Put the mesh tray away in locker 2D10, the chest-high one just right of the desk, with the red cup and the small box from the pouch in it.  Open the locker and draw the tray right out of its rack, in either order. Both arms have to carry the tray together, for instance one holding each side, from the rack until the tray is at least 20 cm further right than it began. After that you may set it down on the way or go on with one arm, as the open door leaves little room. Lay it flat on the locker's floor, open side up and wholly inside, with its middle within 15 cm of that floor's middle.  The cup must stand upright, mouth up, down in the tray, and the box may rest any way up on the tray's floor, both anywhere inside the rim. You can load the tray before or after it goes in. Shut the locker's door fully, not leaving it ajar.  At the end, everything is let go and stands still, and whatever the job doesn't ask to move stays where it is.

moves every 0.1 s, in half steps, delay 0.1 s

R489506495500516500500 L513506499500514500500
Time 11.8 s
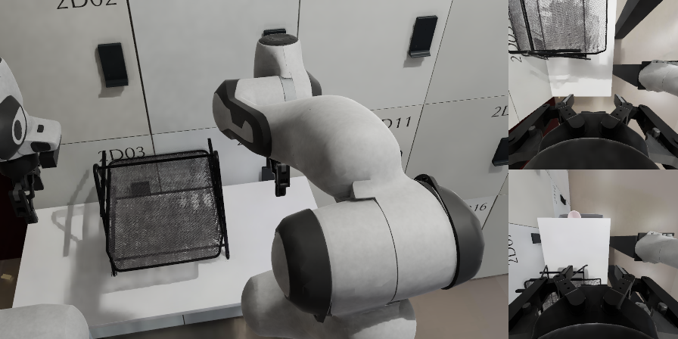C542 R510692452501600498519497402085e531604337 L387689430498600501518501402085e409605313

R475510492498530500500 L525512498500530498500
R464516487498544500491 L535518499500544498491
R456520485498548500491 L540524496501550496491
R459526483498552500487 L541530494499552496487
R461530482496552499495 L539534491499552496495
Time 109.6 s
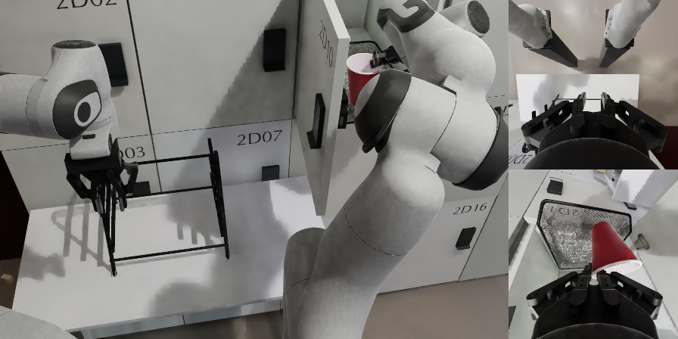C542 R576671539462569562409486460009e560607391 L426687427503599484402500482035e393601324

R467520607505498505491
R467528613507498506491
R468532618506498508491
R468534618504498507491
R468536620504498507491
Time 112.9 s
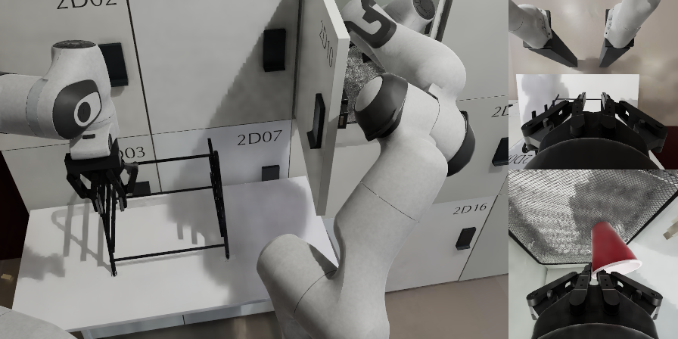C542 R561682579462567563410487459009e566631423 L426687427503599484402500482035e393601324

R498508500
R498508500
R498508500
R498508500
R498508500
R500508500
R498508500
R498506500
R499506498
R499506498
R499506498
R499506498500498502526
R499506498500498502526
R499506498500498502526
R499504498500498502517
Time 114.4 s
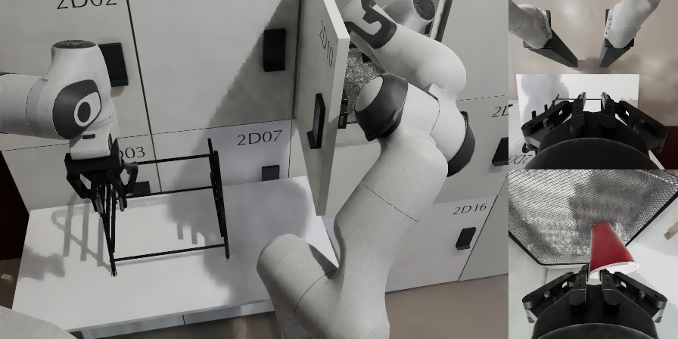C542 R561683579461567563410487459025e566631424 L426687427503599484402500482035e393601324

R499500498500498500505
R499494498
R500492498
R500492498
R500492498
R500494498
R499494498
R499494498
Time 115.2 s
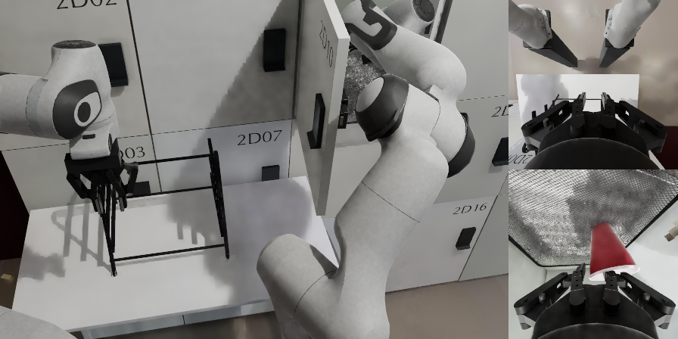C542 R561684579461567563410486459036e567632424 L426687427503599484402500482035e393601324

R512474478
R525456459
R538440433
R545432410
R541456389497494495500
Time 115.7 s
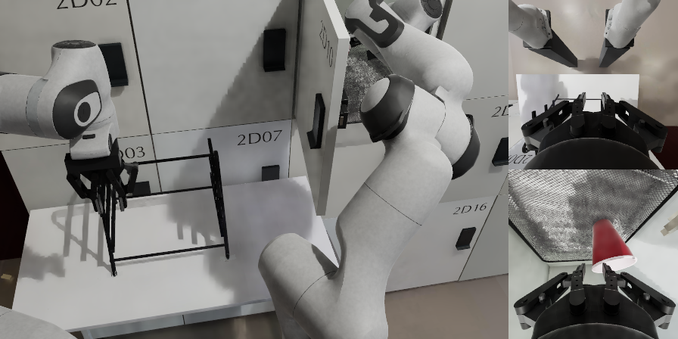C542 R564677577460565565410485459036e568630421 L426687427503599484402500482035e393601324

R530484375495492495500
R519512369493490494500
R506526394493492494500
R504532396493492494500
R504534394493492494500
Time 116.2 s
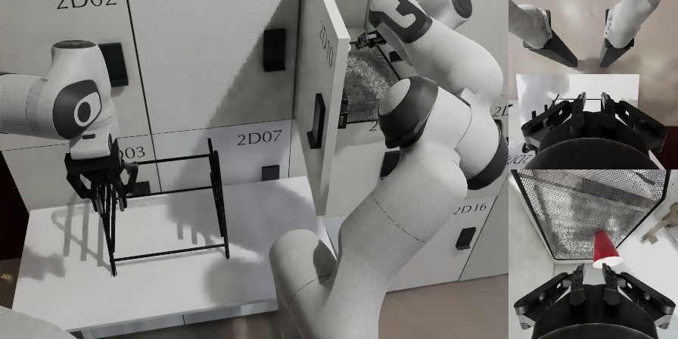C542 R572672562459565564411487456036e572622407 L426687427503599484402500482035e393601324

R509534383494490492500
R510532397494492492500e490456425
R513534392494494492500e489458423
R514538390493492494500
R514544382492492492500
